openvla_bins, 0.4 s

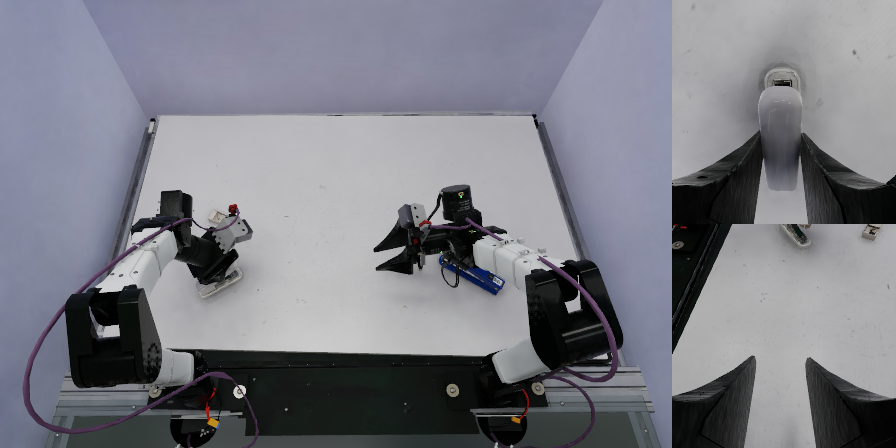R 95 71 916, -98 18 12, -9 -85 52, 43. L -266 110 982, 40 27 88, 56 69 -47, 28. Camera 951, -1 -51 -86

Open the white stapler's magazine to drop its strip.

128 128 128 128 128 128 117 126 135 137 111 109 141 0
